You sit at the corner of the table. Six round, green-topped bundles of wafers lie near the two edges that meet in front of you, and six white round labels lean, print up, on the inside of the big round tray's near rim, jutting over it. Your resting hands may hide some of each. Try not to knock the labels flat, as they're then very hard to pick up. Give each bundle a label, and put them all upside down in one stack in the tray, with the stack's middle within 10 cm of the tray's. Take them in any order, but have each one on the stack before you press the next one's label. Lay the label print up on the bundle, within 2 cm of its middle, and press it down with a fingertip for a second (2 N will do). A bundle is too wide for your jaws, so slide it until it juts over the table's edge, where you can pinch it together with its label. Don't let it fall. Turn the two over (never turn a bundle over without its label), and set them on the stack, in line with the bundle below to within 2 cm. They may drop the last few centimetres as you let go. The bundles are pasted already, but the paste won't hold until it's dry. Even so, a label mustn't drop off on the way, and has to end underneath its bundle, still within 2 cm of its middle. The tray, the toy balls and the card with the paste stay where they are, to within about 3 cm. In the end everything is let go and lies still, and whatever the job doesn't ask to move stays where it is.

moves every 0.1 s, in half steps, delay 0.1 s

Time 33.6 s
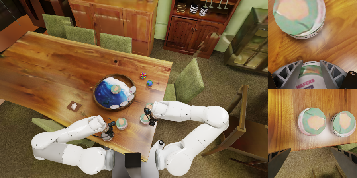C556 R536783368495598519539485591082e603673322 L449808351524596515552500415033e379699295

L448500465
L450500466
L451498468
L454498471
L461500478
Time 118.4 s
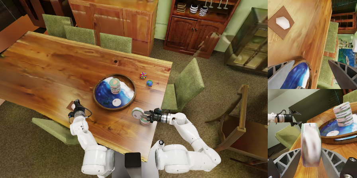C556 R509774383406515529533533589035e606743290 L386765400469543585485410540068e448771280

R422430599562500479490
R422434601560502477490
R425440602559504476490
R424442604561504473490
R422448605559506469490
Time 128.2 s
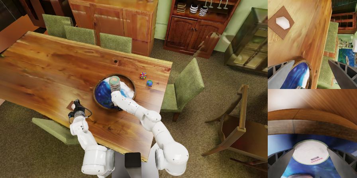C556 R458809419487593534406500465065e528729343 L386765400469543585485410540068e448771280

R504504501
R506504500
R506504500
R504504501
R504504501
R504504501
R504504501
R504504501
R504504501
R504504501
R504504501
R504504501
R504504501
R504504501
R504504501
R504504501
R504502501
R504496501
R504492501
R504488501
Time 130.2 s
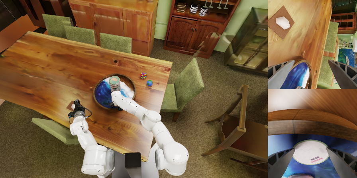C556 R459809419488594533406500465063e528729344 L386765400469543585485410540068e448771280

R501482502
R497480503
R495482504
R496486506
R495488504
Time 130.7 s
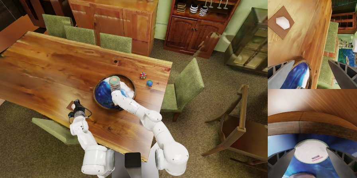C556 R460807418488594533406500466062e529730344 L386765400469543585485410540068e448771280

R495488504
R495490504
R496492506
R498492505
R497494503
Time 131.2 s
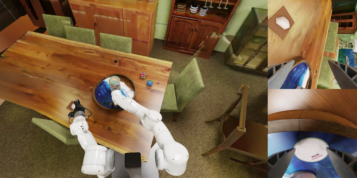C556 R459806419488594533406500466062e529729344 L386765400469543585485410540068e448771280

hold
hold
hold
hold
R499500503502498499519
R499500504502498499518
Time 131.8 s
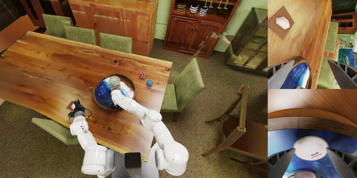C556 R459806419488593534406500465070e529729344 L386765400469543585485410540068e448771280

R497500510503500501510
R495500516505500502500
R491502522507498502500
R490502527509496501500
R491504530509498501500
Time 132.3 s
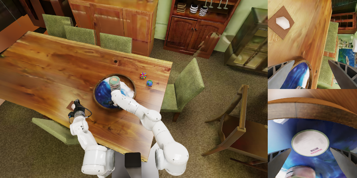C556 R456806424485591538407500464080e527728344 L386765400469543585485410540069e448771280

R494508532510498503500
R495512523507498502500
R499514515506498500500
R498508507
R500508500e490510491
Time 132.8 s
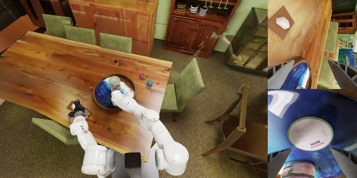C556 R455807429483588544407501463080e525727344 L386765400469543585485410540069e448771280

R500506500e490510491
R496506495
R499504496
R501504496
hold
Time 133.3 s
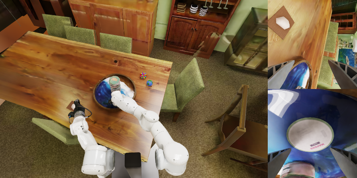C556 R455808429483588544407501463080e524728343 L386765400469543585485410540069e448771280

hold
hold
R501502502
hold
R501504502
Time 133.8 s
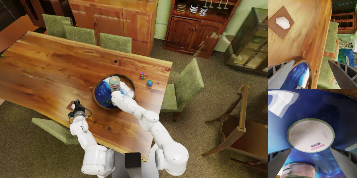C556 R455809429483588544407501463080e524728343 L386765400469543585485410540069e448771280

R501504502
R501506502
R501506502
R500506500
R502508499
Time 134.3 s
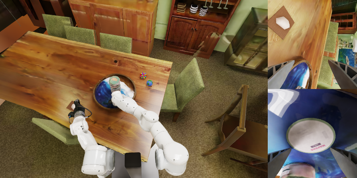C556 R455809430483588544407501463080e524728342 L386765400469543585485410540069e448771280

R504508499
R504508499
R504508499
R504508499
R506508498
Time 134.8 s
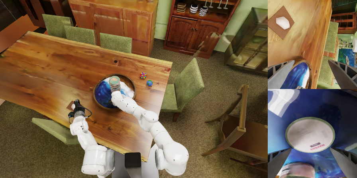C556 R454809430483588544407501462080e524728342 L386765400469543585485410540069e448771280

R505508496
R505508496
R505506496
R506506498
R504506499e492502496
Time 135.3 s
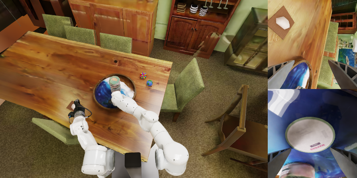C556 R454809430483588544407501462080e524728342 L386765400469543585485410540069e448771280

R504506499
R505506496
R505506496
R503506497
R503506497
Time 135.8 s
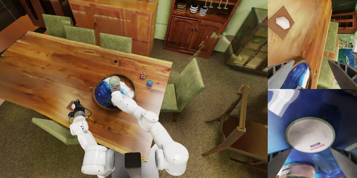C556 R455809430483588544407501462080e523729342 L386765400469543585485410540069e448771280

R504506499
R505506496
R506506494
R506506492
R506506492
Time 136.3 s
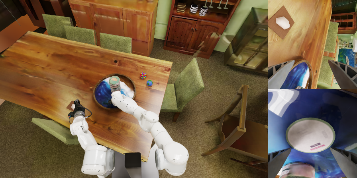C556 R455809429483588545407501462080e524729342 L386765400469543585485410540069e448771280

R506506492
R506506492
R504506494497500499490
R504506494497500499490
R507506496497502499494
